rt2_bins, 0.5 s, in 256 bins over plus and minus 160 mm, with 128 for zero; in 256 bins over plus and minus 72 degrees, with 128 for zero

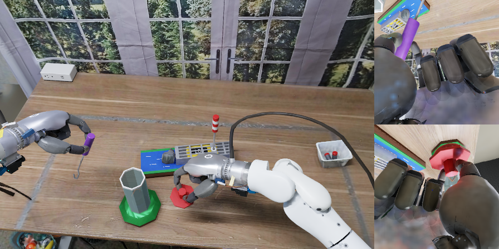R 396 -7 141, -23 40 -89, -90 -44 3, 19, tips -55 -148 230, -54 -177 230, -27 -144 133, -6 -146 124, 10 -148 125. L 454 234 280, 3 -51 -86, 99 15 -6, 15, tips -58 152 220, -59 177 221, -29 150 123, -9 152 120, 9 156 115. Camera 20 -27 878, 65 1 -76, 2 -100 0

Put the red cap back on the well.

0 139 198 189 122 124 127 255 128 128 128 128 128 128 128 128 128 128 128 128 128 128 128 153 208 55 172 135 134 255 128 128 128 128 128 128 128 128 128 128 128 128 128 128 128
